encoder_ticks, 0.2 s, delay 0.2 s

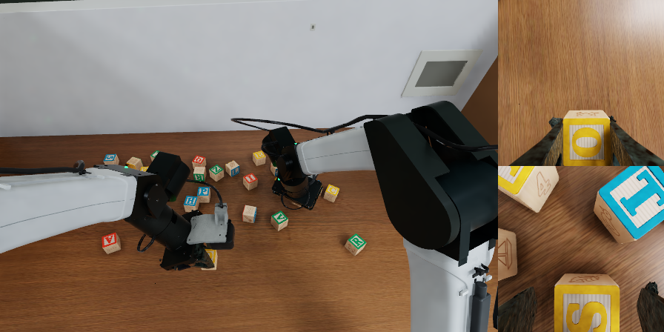R joints 21 119 74 -27 23 52, 432 -158 28, 40 -27 -87, -57 -82 -1, 58. L joints -22 93 53 -40 28 70, 249 66 69, -4 -50 -87, -100 6 1, 30. Camera -6 4 569, 71 -5 -70, -6 -100 1
2281,3403,2893,1740,2311,2634,58,1803,3105,2648,1593,2371,2846,30

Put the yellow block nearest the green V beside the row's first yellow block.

2281,3403,2893,1740,2311,2634,58,1716,3181,2627,1760,2328,2700,19
